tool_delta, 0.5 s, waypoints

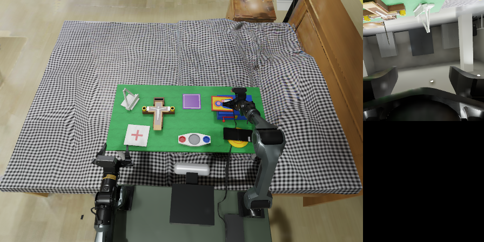R 317 996 654, 3 77 64, -100 0 5, 0. L -270 870 335, -1 15 99, -99 -14 1, 86. Camera 1347, 1 88 47, 100 -2 0

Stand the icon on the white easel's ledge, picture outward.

R499506497498500498500
